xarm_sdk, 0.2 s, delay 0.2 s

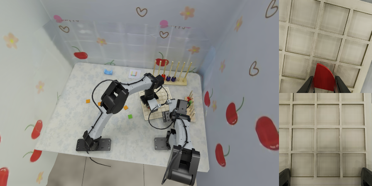R 187 -241 19, 49 10 -87, 19 -98 -1, 80. L 246 -111 23, -21 -4 -98, -40 91 5, 24. Camera -168 -46 914, 50 0 -87, -1 -100 -1
right.set_servo_cartesian([186.6, -241.2, 19.2, -179.5, -30.1, 10.6])
right.set_gripper_position(688)
left.set_servo_cartesian([245.9, -110.7, 23.4, 177.2, -12.0, -155.7])
left.set_gripper_position(206)

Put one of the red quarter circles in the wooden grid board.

right.set_servo_cartesian([176.3, -239.7, 9.4, -177.8, -27.4, 8.8])
right.set_gripper_position(694)
left.set_servo_cartesian([247.7, -117.1, 22.6, 178.4, -11.5, -156.0])
left.set_gripper_position(157)
